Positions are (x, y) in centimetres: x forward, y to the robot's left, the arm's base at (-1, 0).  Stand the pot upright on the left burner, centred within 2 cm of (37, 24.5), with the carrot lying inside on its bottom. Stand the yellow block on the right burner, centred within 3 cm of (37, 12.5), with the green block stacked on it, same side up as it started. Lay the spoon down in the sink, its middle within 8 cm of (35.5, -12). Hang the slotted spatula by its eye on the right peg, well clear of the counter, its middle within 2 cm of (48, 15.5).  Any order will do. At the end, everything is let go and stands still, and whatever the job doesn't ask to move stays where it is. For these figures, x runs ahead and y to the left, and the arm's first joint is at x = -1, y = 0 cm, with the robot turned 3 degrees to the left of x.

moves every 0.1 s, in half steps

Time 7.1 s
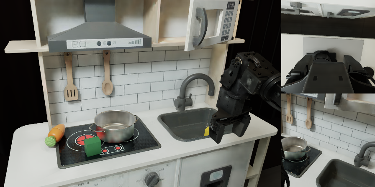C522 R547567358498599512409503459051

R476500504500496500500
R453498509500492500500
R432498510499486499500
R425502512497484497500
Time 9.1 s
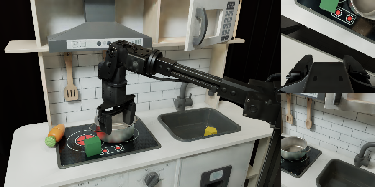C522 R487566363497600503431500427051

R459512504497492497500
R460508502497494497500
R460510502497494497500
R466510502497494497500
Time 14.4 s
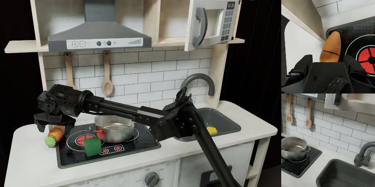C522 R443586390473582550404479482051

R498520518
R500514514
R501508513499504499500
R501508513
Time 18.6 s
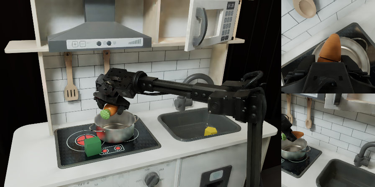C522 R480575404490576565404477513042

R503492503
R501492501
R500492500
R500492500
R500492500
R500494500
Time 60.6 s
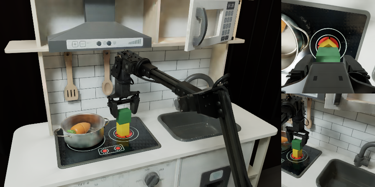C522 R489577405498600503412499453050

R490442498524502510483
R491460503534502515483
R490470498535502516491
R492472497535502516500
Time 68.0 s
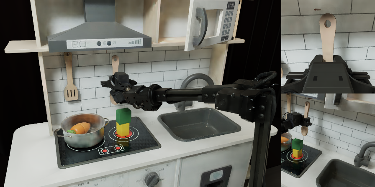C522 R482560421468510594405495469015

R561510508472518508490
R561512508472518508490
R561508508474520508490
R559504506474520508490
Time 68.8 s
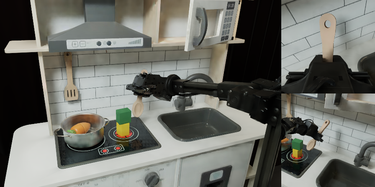C522 R502571423488552585402479499015

R555516508470520504490
R554522509469520505490
R554522509469520505490
R555522508469520502490
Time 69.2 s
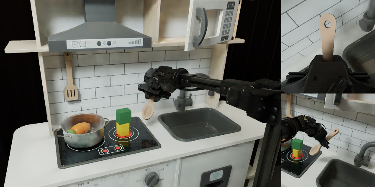C522 R511575424495569572404476516015

R554524509467520504490
R552524508469518505490
R552524508470518504490
R554524506467518504490
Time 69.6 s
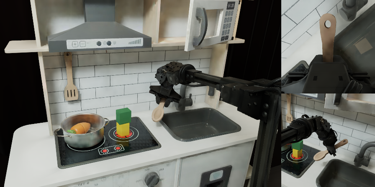C522 R521579425500584555408479533015

R554524506467518504490
R555526508467518504490
R556528506467518504490
R556528506467518504490
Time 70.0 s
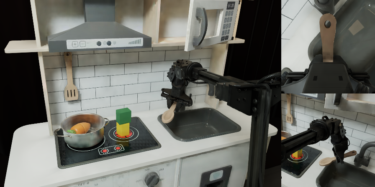C522 R530584426502594534413485548015

R558530505466518505490
R556528506466518505490
R554530506470518504490
R547528505475514503490
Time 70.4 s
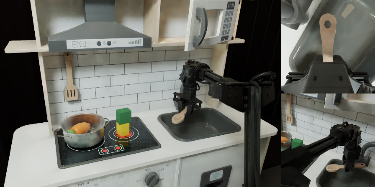C522 R540589427502599513420494560015

R538524502479510504490
R524512502487506501490
R513514502494502500490
R506516500496500501490
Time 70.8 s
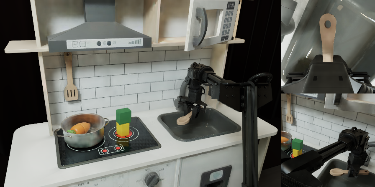C522 R544592428501600505423498564015

R507518499
R507516499496500501490
R506516497
R504516499497502500490
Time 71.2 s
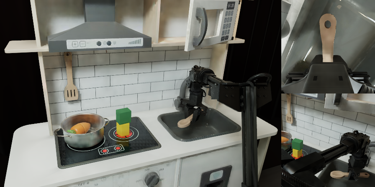C522 R545595428500600503424498565015

R506516500
R504510499497500500490
R504506499
R503504497
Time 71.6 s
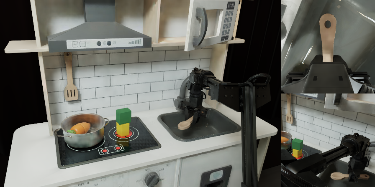C522 R545597428500600502424499565015

hold
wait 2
R501518499
R500534497
R500528497
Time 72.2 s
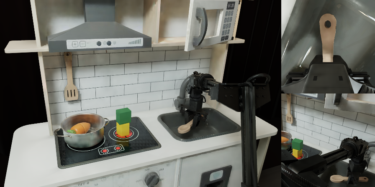C522 R546601428500600502424499565015

R501524499
R501522501
R500526500
R499522499
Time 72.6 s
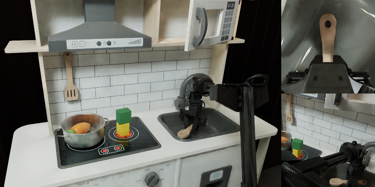C522 R546606428500600502424499565015

R499518499
R500514500
R500514500
R500516500
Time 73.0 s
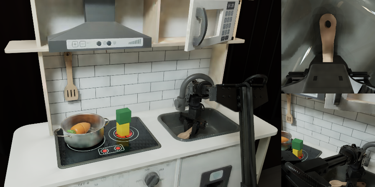C522 R546608428500600502424499565015

R500512500
R501506499497500500522
R500502500500500500522
R500500500500500500515
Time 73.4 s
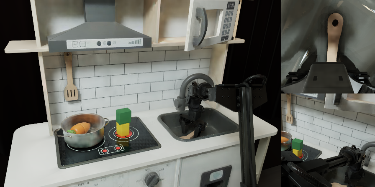C522 R546610428500600501424500565035

hold
hold
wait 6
R494460500
R486420500503500500500
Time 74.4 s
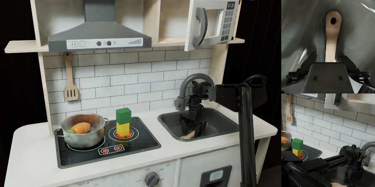C522 R546607427501600498424502565036

R469412502518494499500
R452414499530488496500
R432432493533486493500
R425450489533482493500
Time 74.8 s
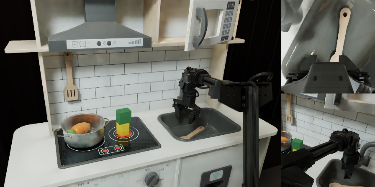C522 R537594427502599515420493559036

R441466488524486496500
R442466489527486496500
R435462491533484496500
R445468489524488496500
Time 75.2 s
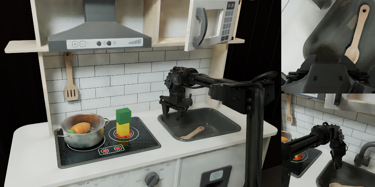C522 R526590425503595532414486550036

R444466488525486497500
R436464489533484496500
R449470488524486499500
R445468487524484499500
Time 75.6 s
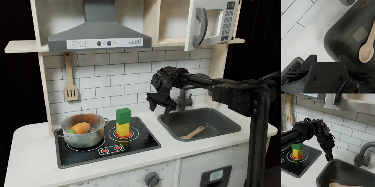C522 R517586424502588547410481539036

R436464489531484495500
R449470488523488497500
R444472485524484499500
R438466488533482496500
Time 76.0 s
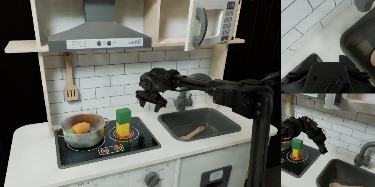C522 R508581423501578563406478528036

R451472487523486497500
R444476485523486497500
R432476488530482496500
R421472485533478496500
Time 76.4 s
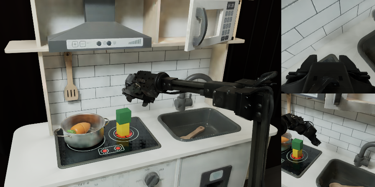C522 R497576422496564577404477514036

R420468481533478496500
R445478487523484497500
R444482485523484497500
R434474486530484496500
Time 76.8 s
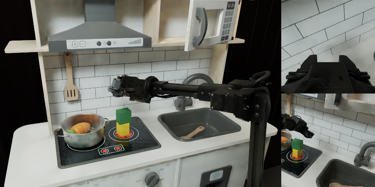C522 R487571420490549587402480500036

R445484487520486497500
R444482485520484497500
R435474488528484498500
R445480487520486500500
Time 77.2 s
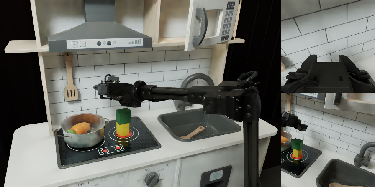C522 R477567418483534592402483488036

R442484484520486497500
R434472486530486496500
R448480487521488496500
R448486484518488496500
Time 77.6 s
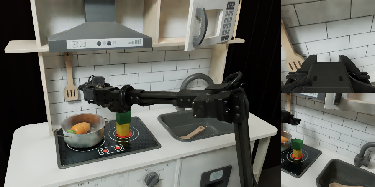C522 R466562416475520595403489477036

R444478488523488497500
R445478487521488499500
R452486485517488497500
R459488487513490499500
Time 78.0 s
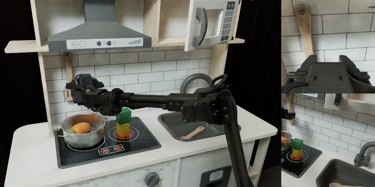C522 R458559415469508595405496469036

R465490490511492500500
R470490490508492500500
R475494491507494502500
R479492493507494502500
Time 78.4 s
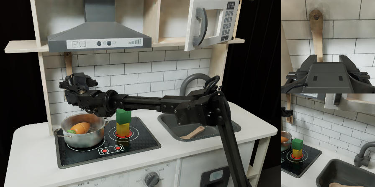C522 R454557414466503594406498466036

R479492493506494500500
R479492493506494500500
R477492491508494500500
R480494491506494500500
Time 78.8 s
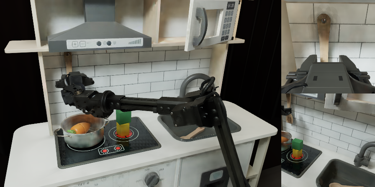C522 R451556414464499593407500464036

R487498493
R493496493
R494496494
R494496494
R494496494
R494498494
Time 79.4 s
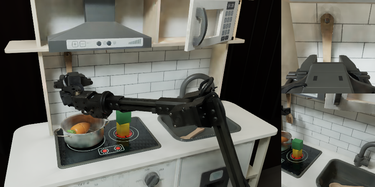C522 R450556413463499593407500463036

R497498497
hold
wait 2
R498500513500502500500
R498500524
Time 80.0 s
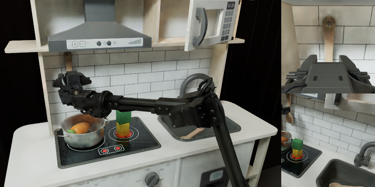C522 R449555413462497593407499462036

R500504528
R503510525499504496500
R505508526497506497500
R503506523
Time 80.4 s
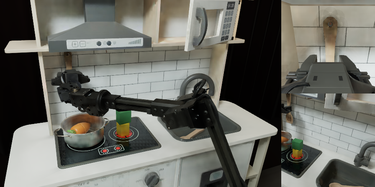C522 R448555416462498593407499462036

R500506523
R498506521
R501508524
R503508517
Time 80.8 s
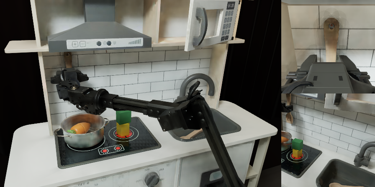C522 R446555419462498593407499462036

R506508511499502499472
R507506507499502499472
R506504506499502499484
R504506504500500497492
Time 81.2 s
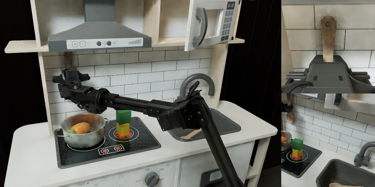C522 R447554420463498593407498463016

R504504504500500497492
R503504503499502499492
hold
hold
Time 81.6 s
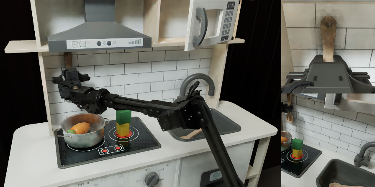C522 R447555420463498593407499463016

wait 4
R503492489
R505484476501500501490
R510486470
R512490466
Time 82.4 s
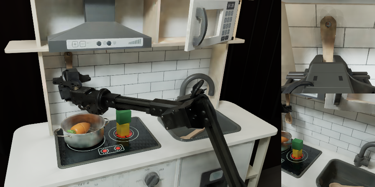C522 R448555417463499593407500463015

R515490466
R516490468
R543490484
R567480494500502503490
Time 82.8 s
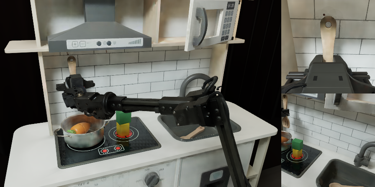C522 R453558412463502593407501463015

R555474499
R558472511501504504490
R569480514500504503490
R580480517500506503490
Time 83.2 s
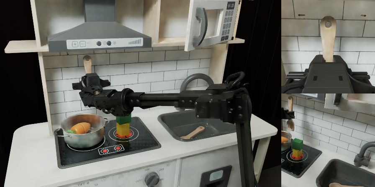C522 R463557413465504594406501465015

R555474513501504504490
R548478512503504503490
R548484509501502501490
R549486511
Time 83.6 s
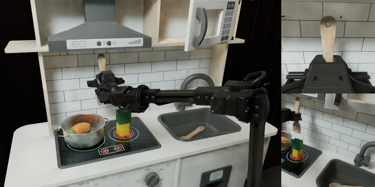C522 R474556416468505594405501467015

R537482509501504504490
R520488514503502503490
R507494518
R504496521504498501490
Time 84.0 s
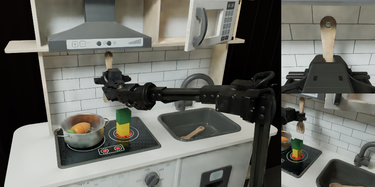C522 R477554418468504595405500468015

R503496517
R501500516501498501490
R497498517504496501490
R497496517
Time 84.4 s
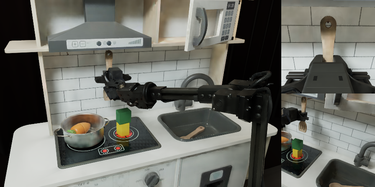C522 R477554421466502594406500466015

R496500516
R496498513501498501490
R497500508
R500498506
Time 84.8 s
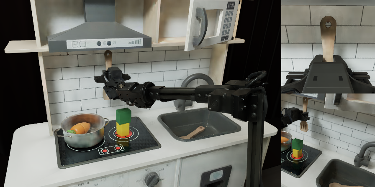C522 R476555423466502594406500466015

R501496504
R500496503
R500496503
R499496501
R501496501
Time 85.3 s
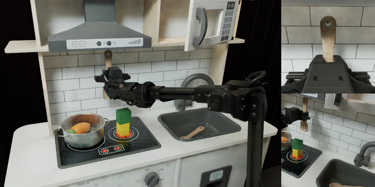C522 R476554423466501594406500466015

hold
hold
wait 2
R499500504
R497498508503498500490
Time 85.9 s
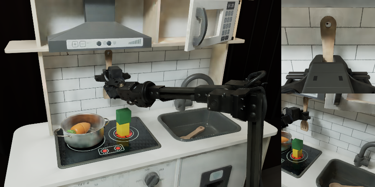C522 R476554423465500594406499465015

R497500511
R498504513500498500490
R497504511
R497504511503498500490
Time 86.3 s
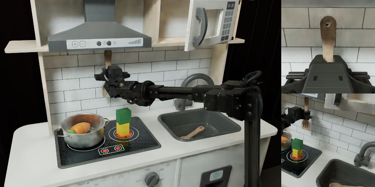C522 R475554426463499593407499463015

R496502513
R496506513
R496506513501498499490
R494506514
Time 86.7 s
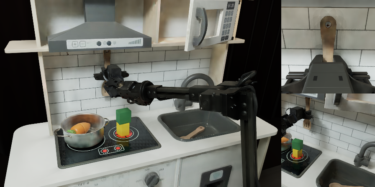C522 R474554428462497592407500462015

R494504514501498501490
R496506510
R499504504
hold
